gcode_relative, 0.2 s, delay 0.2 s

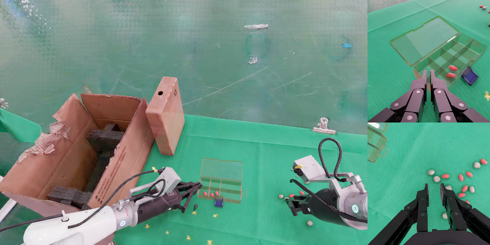R 527 -142 56, 38 23 -90, 51 -86 -1, 20. L 532 140 40, 64 -57 -52, -67 -75 0, 4. Camera 227 28 725, 62 24 -75, 22 -97 -12

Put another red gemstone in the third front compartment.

T1 G91 G1 X-0.8 Y-17.6 Z-1.3 A-0.4 B0.6 C-1.1 S20.6
T2 G91 G1 X0.3 Y-0.4 Z0.0 A0.0 B0.0 C0.0 S3.3
